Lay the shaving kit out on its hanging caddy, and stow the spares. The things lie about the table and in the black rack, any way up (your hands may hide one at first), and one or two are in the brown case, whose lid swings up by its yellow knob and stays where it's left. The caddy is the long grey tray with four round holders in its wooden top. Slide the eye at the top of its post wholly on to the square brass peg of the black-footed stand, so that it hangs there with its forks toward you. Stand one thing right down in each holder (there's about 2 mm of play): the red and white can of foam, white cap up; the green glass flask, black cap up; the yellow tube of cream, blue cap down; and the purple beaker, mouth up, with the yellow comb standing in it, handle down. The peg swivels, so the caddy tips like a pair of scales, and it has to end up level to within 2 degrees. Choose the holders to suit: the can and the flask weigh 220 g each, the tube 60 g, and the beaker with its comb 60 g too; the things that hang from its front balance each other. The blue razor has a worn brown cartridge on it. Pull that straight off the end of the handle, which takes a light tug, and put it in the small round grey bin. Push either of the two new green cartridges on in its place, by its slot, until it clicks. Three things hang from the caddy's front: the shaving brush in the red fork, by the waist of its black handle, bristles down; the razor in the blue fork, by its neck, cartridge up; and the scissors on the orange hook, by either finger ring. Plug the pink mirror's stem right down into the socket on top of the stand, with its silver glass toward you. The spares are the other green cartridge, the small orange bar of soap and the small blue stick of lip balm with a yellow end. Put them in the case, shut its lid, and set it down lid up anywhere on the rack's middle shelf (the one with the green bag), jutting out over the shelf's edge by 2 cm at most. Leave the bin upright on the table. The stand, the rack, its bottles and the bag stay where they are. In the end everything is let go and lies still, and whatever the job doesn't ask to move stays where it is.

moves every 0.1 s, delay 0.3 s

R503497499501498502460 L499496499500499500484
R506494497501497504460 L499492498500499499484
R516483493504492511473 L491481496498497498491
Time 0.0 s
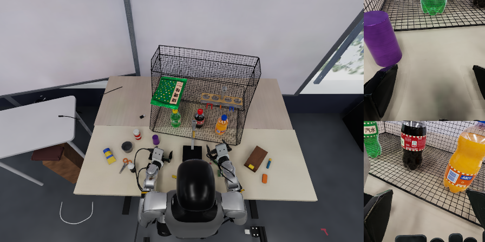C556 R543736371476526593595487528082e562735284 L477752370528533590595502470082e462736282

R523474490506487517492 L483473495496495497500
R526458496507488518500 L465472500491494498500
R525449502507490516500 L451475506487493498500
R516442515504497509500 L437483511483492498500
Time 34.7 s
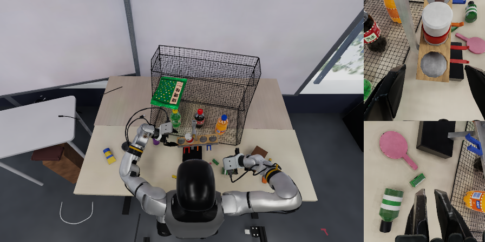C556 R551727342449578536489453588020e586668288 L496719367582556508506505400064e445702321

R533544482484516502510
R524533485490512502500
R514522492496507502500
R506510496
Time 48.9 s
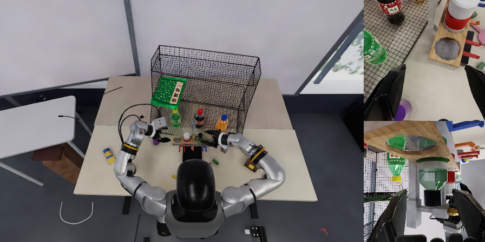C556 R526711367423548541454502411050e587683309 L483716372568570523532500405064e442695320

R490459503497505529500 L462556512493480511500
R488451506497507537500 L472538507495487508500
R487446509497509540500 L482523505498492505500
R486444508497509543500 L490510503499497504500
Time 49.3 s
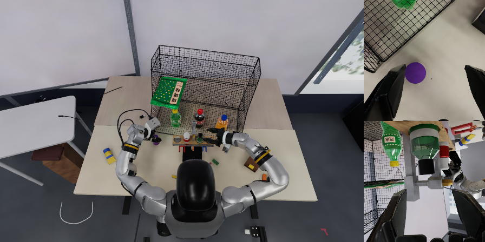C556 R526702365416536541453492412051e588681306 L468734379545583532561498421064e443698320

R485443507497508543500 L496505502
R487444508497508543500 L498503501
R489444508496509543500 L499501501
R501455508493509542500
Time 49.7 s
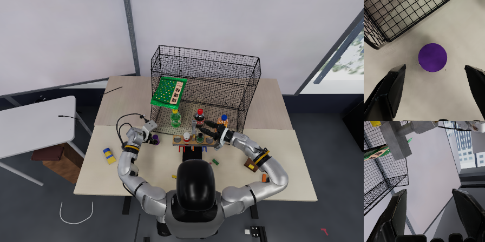C556 R521683368414493551455463419051e588685308 L462742380538586533568498427064e444700321

R513465507490508541500
R532483508484507538500
R543495506481505537500
R552504505478504536500
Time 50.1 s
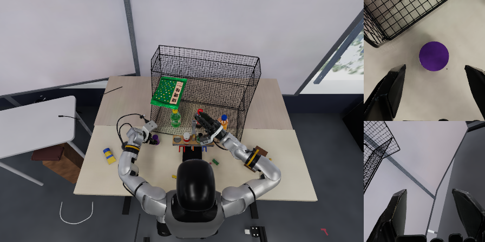C556 R518669371429462559470440426050e586690312 L462742380537587533568499427064e445701321

R552505503479503536500
R552506503478502536500
R551506502479502536500
R549508501479501536500
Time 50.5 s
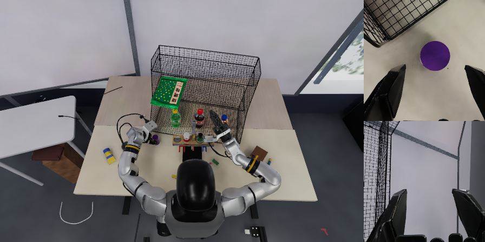C556 R536670374457454578500414449050e588695306 L462742380537587533568499427064e445700321

R547509500479501536500
R538516493479499536500
R531521488480499536500
R521529481480498535500
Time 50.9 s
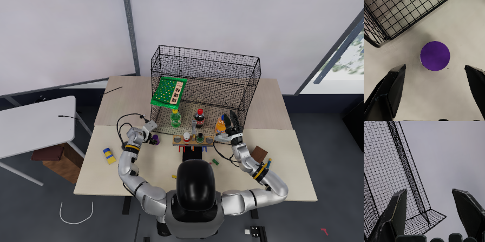C556 R552676376477464590532409472050e591695297 L462742380537587533568499427064e445700321

R512530476481496535500
R508536475480495535500
R506536475481495534500
R505541476480495534500
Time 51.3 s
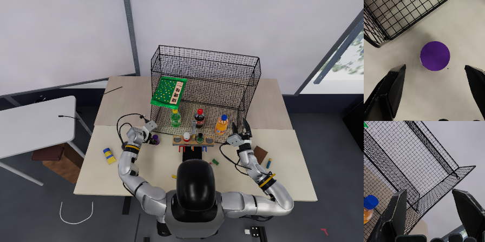C556 R565689372490486598568427496051e592697286 L462742380537587533568499427064e445700321

R505544475478495534500
R504542477479495531500
R505540478480496529500
R503529485486497520500
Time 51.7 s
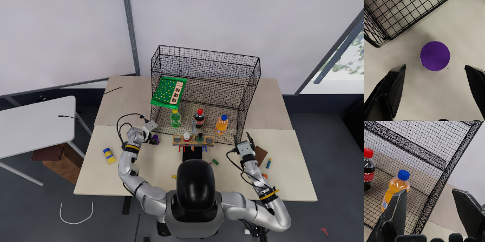C556 R569706362488510599594469515050e589705273 L462742380537587533568499427064e445700321

R501520489491497513500
R499511494495498506500
R498507496497499503500
R497503498
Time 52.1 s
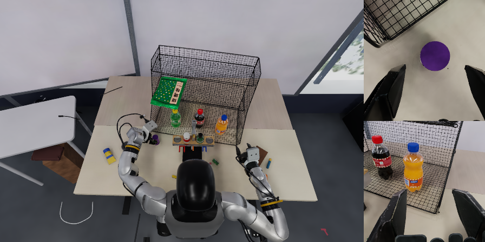C556 R572716357481523595598498520050e587706266 L462742380537587533568499427064e445700321

R497503498
R497503498
R497503498
R497503498
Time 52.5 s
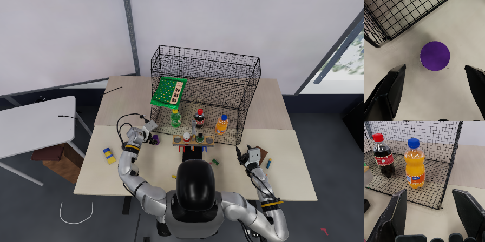C556 R572717356481524595598500520050e586707266 L462742380537587533568499427064e445700321

R497502498
R497501499
R498501500
hold
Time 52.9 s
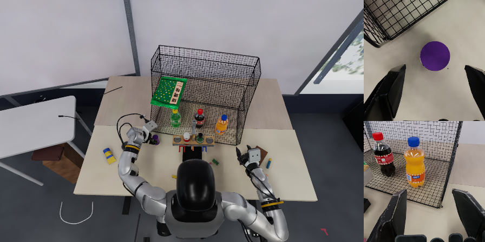C556 R572718356481525595598501520051e586706266 L462742380537587533568499427064e445700321

hold
hold
hold
L502502502
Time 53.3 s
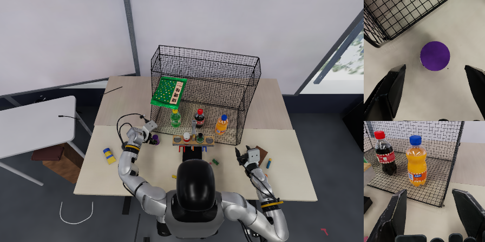C556 R571718356480525595598501521051e586706265 L462742380537587533568499427064e445700321

L504505504
L508513507
L509519509
L507518508
L501512506
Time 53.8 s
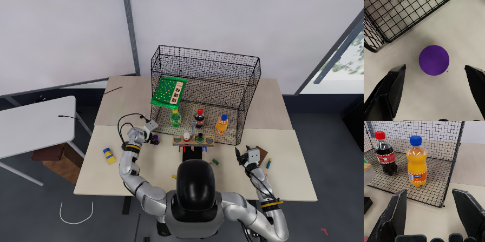C556 R571718356480525595598501521051e586706266 L463744381537587533568499426064e446701322

L499506503
L500502501
hold
hold
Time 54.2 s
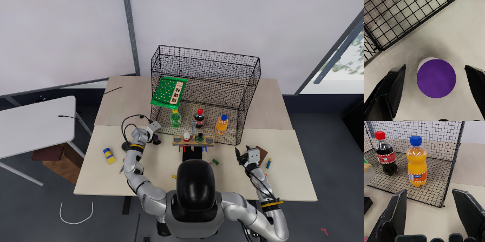C556 R571718356480525595598501521051e586706266 L466749383537587533568499427064e449703324

hold
L500500500501501500460
L500500500501501500460
L500500500500500500460
L499501499500499500466
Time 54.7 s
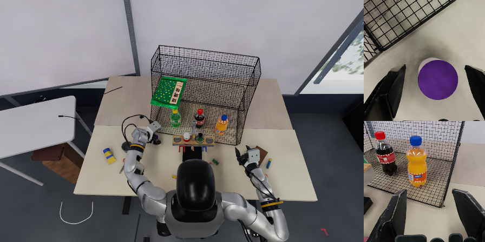C556 R571718356480525595598501521051e586706266 L465749384537587533568499427057e449703324

L498501499500499500466
L499501500500500500466
hold
hold
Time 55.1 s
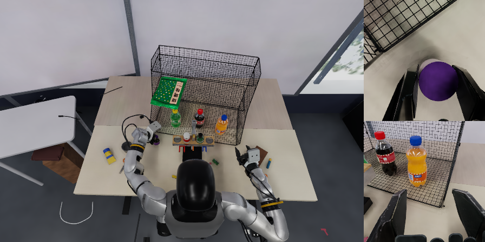C556 R571718356480525595598501521051e586706266 L466749384537587534567500426035e449703324

hold
hold
R500500500500500500512 L500498500
R500500500500500500512 L500494500
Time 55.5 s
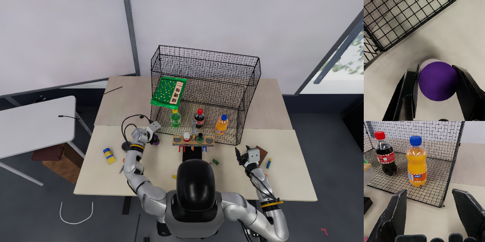C556 R571718356480525595598501521051e586706266 L465749384537586534567500426035e449703324

R500499500500500500507 L500484500
L501473500
L502466500
L503466498501502499490
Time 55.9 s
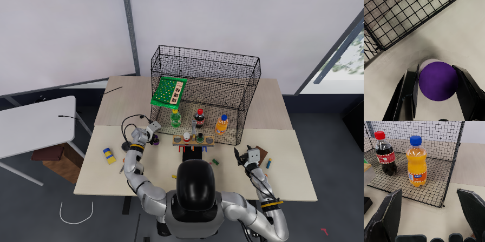C556 R571718356480525595598501521062e586706266 L465748383536587533568500427035e449702324

L505469492505505495490
L507471487509508492490
R497500499500497503500 L514466477517513486490
R494501499499495506500 L519460471524518482490
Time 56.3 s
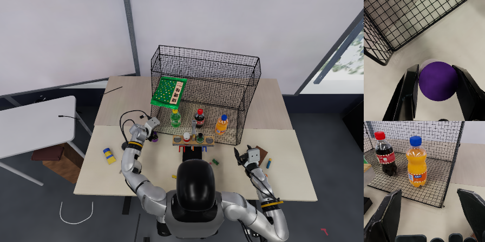C556 R571718356480525595598501521062e586706266 L464739383536587534568501427035e447699323

R480498497497489515500 L524451466531521479490
R466495496496483523500 L529443466536523478490
R450493492494478530500 L532441467541521479490
R442493489493476533500 L532442469544518481490
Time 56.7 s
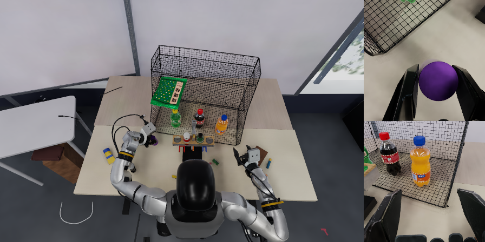C556 R569718356475525593597506525062e587706266 L466733373552575541558503419035e438701311

R441494485492474535500 L534445470546515482490
R442494482493473536500 L534450468547513483490
R448496481493474536500 L536460463545514484490
R451497481494474536500 L538469459542515485490
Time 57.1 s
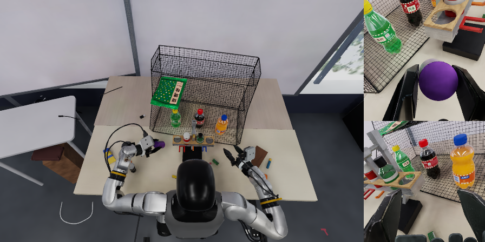C556 R550714353441514579576542549062e587709270 L477718359578535551543529415035e434709292

R452497481494474536500 L541476454539518484490
R452498480493474536500 L544484450536520484490
R451498480493473535500 L539491455529518487490
R451498479493472535500 L532494463523515490490
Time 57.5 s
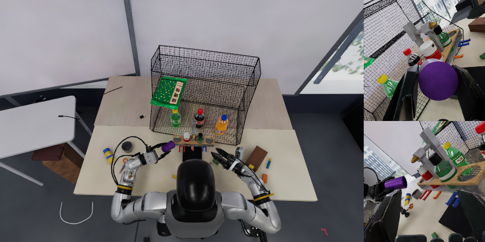C556 R535712347421491560540567563062e585715275 L488707349588496548541557429035e440721284

R454498480494474532500e464532519 L520498475514510495490
R457499481494476529500e461528516 L512500484507506497490
R468500485496483520500 L505501491502503499490
R477501488498488512500 L503501494
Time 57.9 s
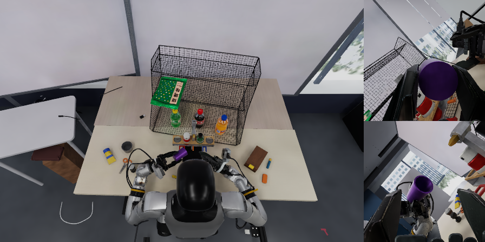C556 R519709342417458537489577563062e577726282 L500703337592469526540572444035e450730284

R487500492499493505500 L502501495
R492499494500495503500 L502501496
R495498495501497501500 L502501496
R495498496501497501500 L502500497
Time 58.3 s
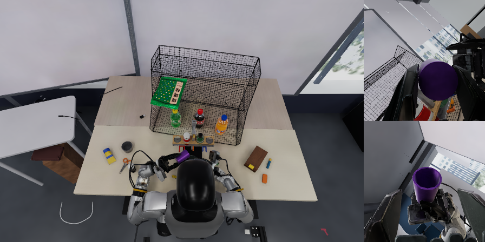C556 R510709338424441526461574556062e567733286 L502703335592467522539574446035e451732284

R495498496501497501500 L501500497
R495498496501497501500 L501499498
R496498497
R498498498
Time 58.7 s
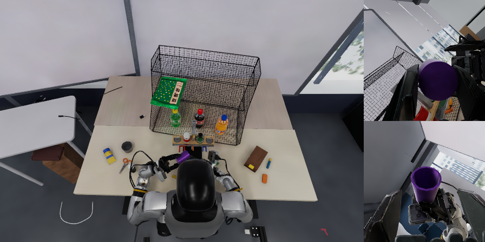C556 R509709338424440524460573555062e567733286 L502703334592467521539574445035e452732284

R499499499
hold
hold
hold
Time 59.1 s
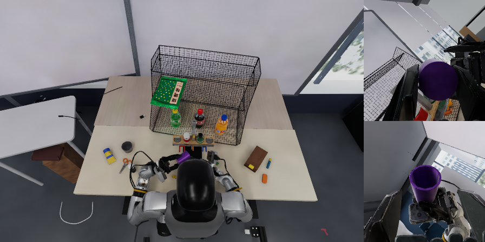C556 R509709337423440523459573555062e567733287 L502703334592467521539574445035e452732284

hold
R498497500
R497496500
R492491501
R488487503500500499500
R485484504
R484485505
R488490504
R493494503
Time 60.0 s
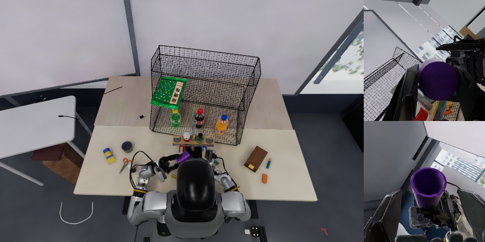C556 R505706338423440522460573555062e565734288 L502703334592467521539574445035e452732284

R497497501
R499498501
hold
hold
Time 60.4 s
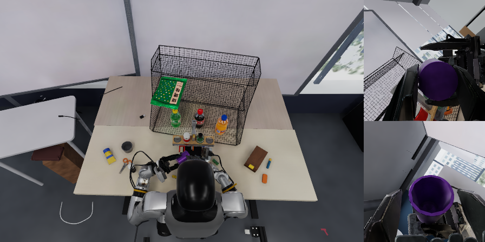C556 R501703339422441522460573555062e563734290 L502703334592467521539574445035e452732284

hold
R500499501499500500460
R500499501499500500460
R500499500500500500460
R500499499500500500461
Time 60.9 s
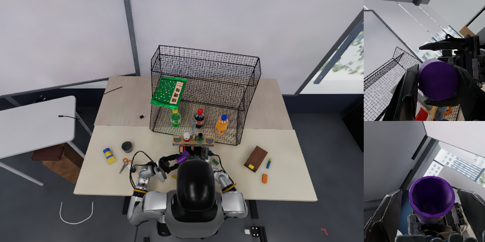C556 R501702339422441522460573555056e563734290 L502703334592467521539574445035e452732284

R500500499500500500461
R500500499500500500461
hold
hold
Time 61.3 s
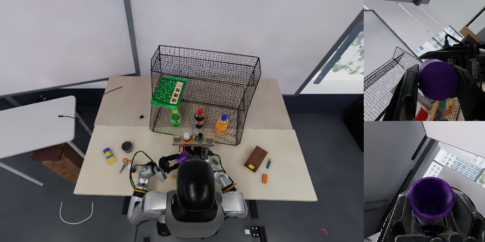C556 R501702339422441523460574555039e563734291 L502703334592467521539574445035e452732284

hold
hold
L499501500500500501516
L499501500500500501516
L499500500500500501514
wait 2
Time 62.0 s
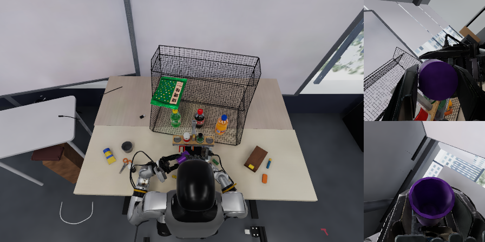C556 R501702339422441523460574555039e563734290 L502703334592467521539574445041e452732284

hold
hold
hold
hold
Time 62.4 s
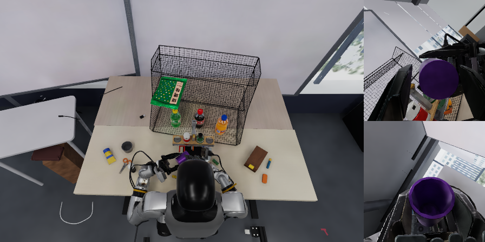C556 R501702339422441523460573555039e563734290 L502703334592468521538574445049e451731284

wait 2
R504499499502499498490 L497501500500500500515
R507497498505498495490 L494502499500500500515
R519492493512496487490 L485506497500500500509
R530485488518493482490 L477510495
R539480486524492476490 L471511495
R543475488527492475490 L469510495
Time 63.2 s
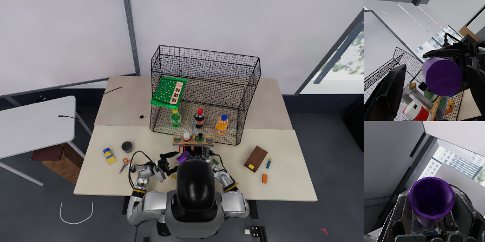C556 R503702338419444519463573557039e567732292 L501703333592468521538574445063e450731283

R544469500530495475490e532454522 L469505497499499500500
R544464512531498475490e523451526 L469502498497498501500
R540470529531504475490 L463500505493495506500
R537478539529509474490 L456500510490492511500
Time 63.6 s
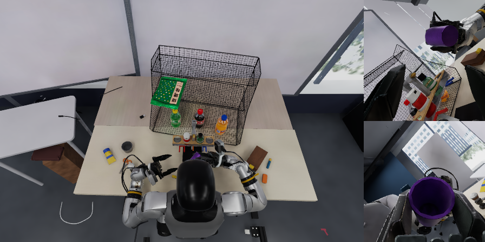C556 R517696334404472494478560577039e582717299 L491707331593468521538574445064e446727280

R527504549525514473490 L449508521488489521500
R519527556521518471490 L445515527487487528500
R512545558519520470490 L443522533487485534500
R509549558518520470490 L443525533487484536500
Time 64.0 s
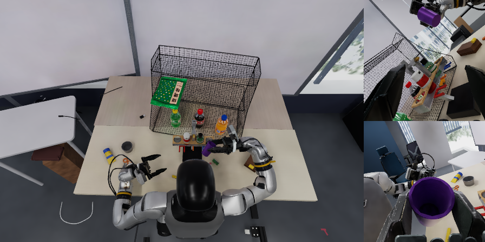C556 R528688344400506494496532595039e586704308 L477708333594484529531573439064e439719279

R507540547515517477490 L444528533487484538500e485462519
R506528536512513483490 L444529532487484539500e489462521
R506511522508508491490 L443530531486484539500
R505500513505505496490 L443531531486484538500
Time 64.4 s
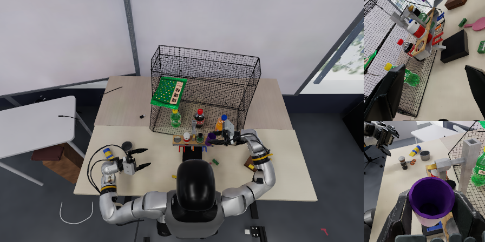C556 R530705362409538517522510597039e584701312 L459716344586528542511571430064e432707284

R505493508503504500490 L440533530485484539500
R504492507503503501490 L438534527484484540500
R504491506503503501490 L440535519486488539500
R504491506503503501490 L443535511487493537500
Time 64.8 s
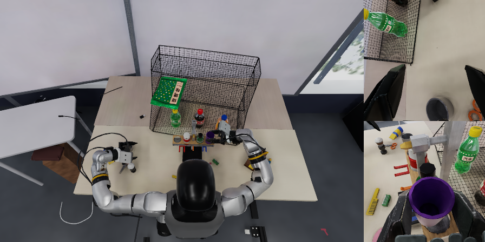C556 R530710365413545522526504596039e583701313 L444723355562563547494563423064e431699293

R503492505503502501490 L450532501492504534500
R503495503 L456528494494512532500
R502497502 L462527486494517531500
L467525484495519529500
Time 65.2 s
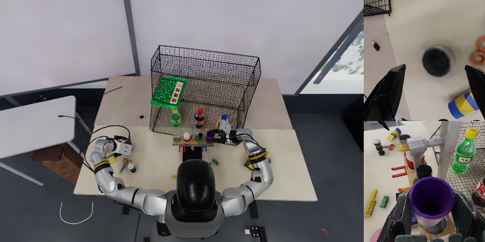C556 R530709366413544524528502596039e583701313 L427732364524587543477548416064e433697304

L466523485496521530500
L465520488498523532500
L465520489498523531500
L466516492499522530500
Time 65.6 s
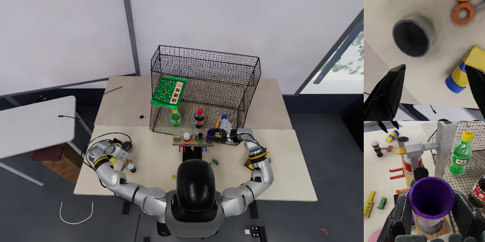C556 R531708367413543526529501596039e583701313 L416740362501592539446533423064e435694309

L474508497500516523500
L479503498501510516500
L487498500501504509500
L488496499501500505500
